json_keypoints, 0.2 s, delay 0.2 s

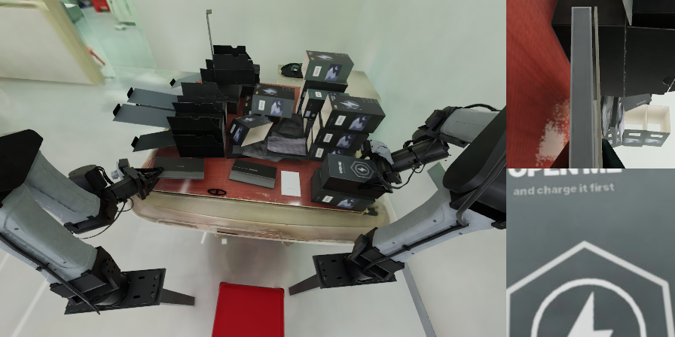R 239 -384 119, 19 55 -81, 95 -31 1, 95. L 326 264 62, 73 -65 -23, 14 -18 97, 12. Camera -68 0 567, 61 -8 -79, -8 -100 4
{"right": {"points": [216.0, -450.6, 215.9, 184.2, -366.5, 117.9, 293.3, -401.5, 119.5]}, "left": {"points": [239.4, 342.3, 89.3, 328.6, 261.3, 77.7, 324.2, 267.1, 46.7]}}

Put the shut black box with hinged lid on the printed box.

{"right": {"points": [211.2, -446.0, 206.7, 184.9, -361.0, 111.9, 280.0, -390.8, 111.2]}, "left": {"points": [240.5, 341.1, 77.0, 329.6, 262.5, 57.6, 326.0, 265.8, 38.2]}}
